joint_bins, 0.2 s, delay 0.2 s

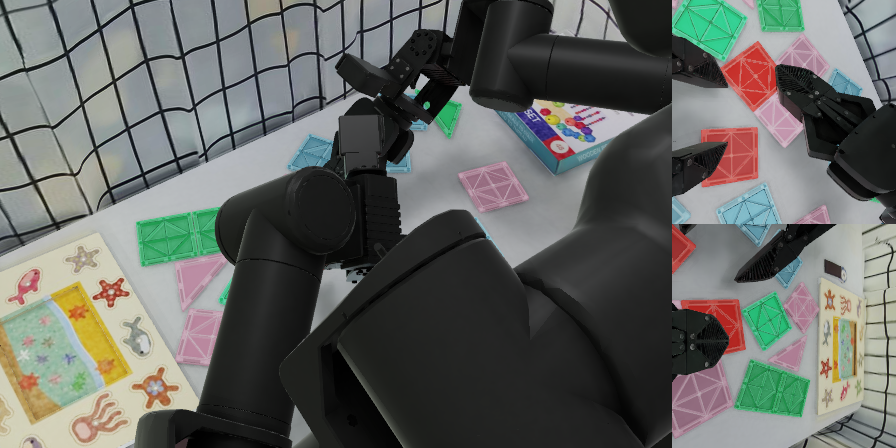R joints -41 -24 51 -67 -7 10 60, 495 11 52, -1 74 -67, 100 2 1, 0. L joints -22 23 -41 -111 78 73 55, 395 13 55, 42 -25 -87, -52 -85 -1, 60. Camera -108 381 872, 53 -36 -77, -56 -83 0

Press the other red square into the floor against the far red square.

128 128 128 128 128 129 128 0 119 119 119 143 150 125 152 208
